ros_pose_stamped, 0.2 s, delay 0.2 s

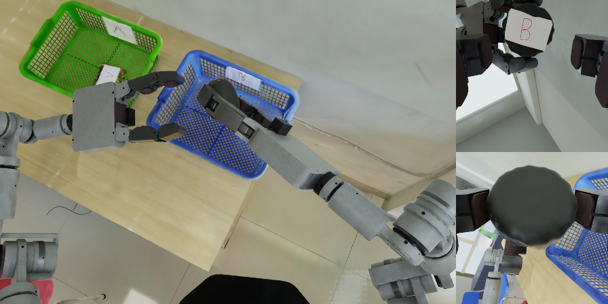R 620 111 984, 64 73 -24, 23 -48 -85, 82. L 611 203 962, 9 -93 34, 97 16 16, 102. Camera 273 26 1712, 30 7 -95, 10 -99 -4
right_pose: {position: {x: 0.6202, y: 0.1111, z: 0.9836}, orientation: {x: -0.783, y: 0.084, z: -0.354, w: 0.505}}
right_gripper: {position: 0.0824}
left_pose: {position: {x: 0.6107, y: 0.2034, z: 0.9624}, orientation: {x: 0.420, y: 0.390, z: -0.495, w: 0.654}}
left_gripper: {position: 0.1017}

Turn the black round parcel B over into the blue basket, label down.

right_pose: {position: {x: 0.6286, y: 0.1100, z: 0.9733}, orientation: {x: -0.792, y: 0.062, z: -0.363, w: 0.488}}
right_gripper: {position: 0.0348}
left_pose: {position: {x: 0.6119, y: 0.2033, z: 0.9610}, orientation: {x: 0.422, y: 0.388, z: -0.496, w: 0.652}}
left_gripper: {position: 0.1014}
